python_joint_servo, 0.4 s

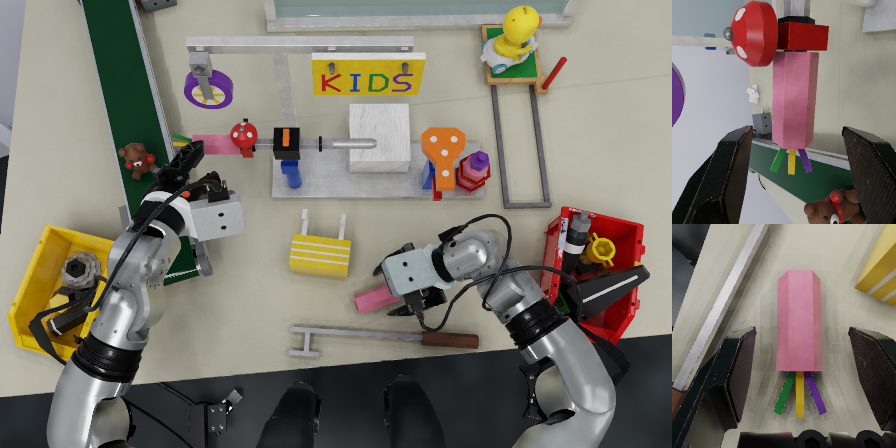R joints -51 -51 45 11 22 4 77, 268 -61 31, -22 68 -70, 95 32 1, 56. L joints -51 62 -25 -4 17 15 -43, 413 179 169, 84 -26 -48, -49 0 -87, 49. Camera 138 14 821, 28 0 -96, -2 -100 0
right.servo_j([-0.882, -0.894, 0.779, 0.197, 0.384, 0.067, 1.350])
right.gripper.move(0.056)
left.servo_j([-0.891, 1.083, -0.434, -0.075, 0.302, 0.267, -0.746])
left.gripper.move(0.049)

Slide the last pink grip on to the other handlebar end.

right.servo_j([-0.880, -0.860, 0.824, 0.196, 0.367, 0.078, 1.302])
right.gripper.move(0.055)
